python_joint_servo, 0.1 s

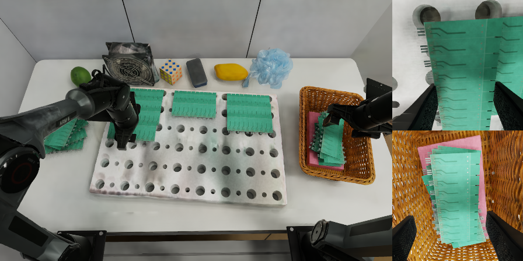R joints -27 92 -59 15 56 -17, 291 -404 118, 18 12 -98, -32 -93 -18, 79. L joints -23 104 -63 6 49 -114, 319 181 75, 10 2 -99, 99 -9 10, 60. Camera -17 2 730, 45 -1 -89, -2 -100 0
right.servo_j([-0.473, 1.614, -1.032, 0.259, 0.977, -0.300])
right.gripper.move(0.079)
left.servo_j([-0.397, 1.818, -1.097, 0.112, 0.864, -1.994])
left.gripper.move(0.060)

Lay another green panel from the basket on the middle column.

right.servo_j([-0.489, 1.680, -1.024, 0.283, 0.945, -0.348])
right.gripper.move(0.080)
left.servo_j([-0.384, 1.849, -1.130, 0.106, 0.855, -1.985])
left.gripper.move(0.054)
